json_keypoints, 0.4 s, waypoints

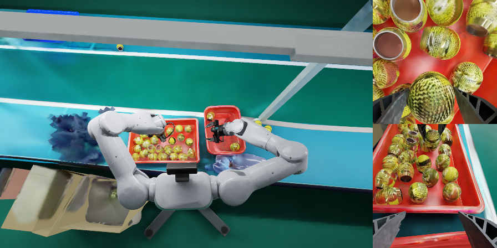R 333 -144 161, 12 71 -69, 99 -5 12, 66. L 349 141 98, 2 0 -100, 89 45 2, 54. Camera -14 -18 1310, 34 0 -94, -3 -100 -1
{"right": {"points": [318.5, -229.0, 244.6, 290.1, -141.7, 156.2, 375.4, -145.9, 166.4]}, "left": {"points": [346.9, 141.7, 218.4, 382.3, 157.8, 99.0, 316.1, 124.7, 97.9]}}

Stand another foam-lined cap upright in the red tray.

{"right": {"points": [318.6, -228.9, 244.5, 289.9, -141.7, 155.9, 375.7, -146.0, 166.2]}, "left": {"points": [342.4, 142.9, 168.8, 365.1, 151.5, 49.2, 324.2, 133.3, 48.5]}}
